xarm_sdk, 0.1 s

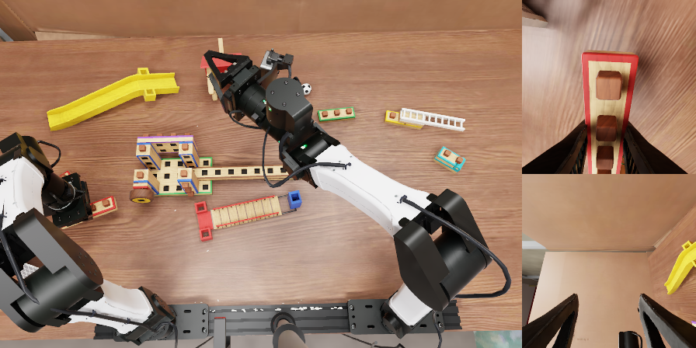R 437 112 311, 70 71 0, 0 0 -100, 53. L 236 425 69, -5 -3 -100, 94 34 -5, 31. Camera 27 32 872, 34 0 -94, -2 -100 -1
right.set_servo_cartesian([436.8, 112.4, 310.9, -89.9, -0.3, -44.4])
right.set_gripper_position(499)
left.set_servo_cartesian([236.1, 424.8, 69.1, -176.9, 0.9, 109.8])
left.set_gripper_position(293)

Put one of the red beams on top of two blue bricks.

right.set_servo_cartesian([436.7, 112.6, 311.0, -89.9, -0.3, -44.4])
right.set_gripper_position(505)
left.set_servo_cartesian([277.7, 390.7, 147.6, -182.3, 0.2, 106.3])
left.set_gripper_position(0)
